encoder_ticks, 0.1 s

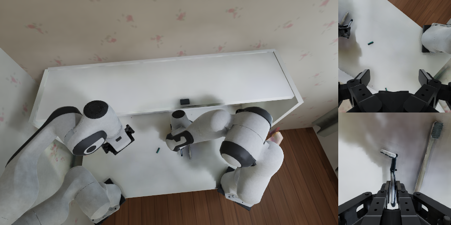R joints 9 10 -15 -149 21 146 -20, 249 -84 54, -25 -4 -97, 6 -100 2, 10. L joints 1 -58 4 -146 4 88 50, 176 205 433, 0 1 -100, -58 81 1, 85. Camera -116 -1 1247, 47 -2 -88, -9 -100 -2
2148,2166,1882,353,2286,3706,1822,10,2063,1388,2091,390,2091,3045,2622,85

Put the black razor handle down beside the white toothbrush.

2134,2169,1887,326,2325,3755,1798,0,2063,1388,2091,390,2091,3045,2622,85
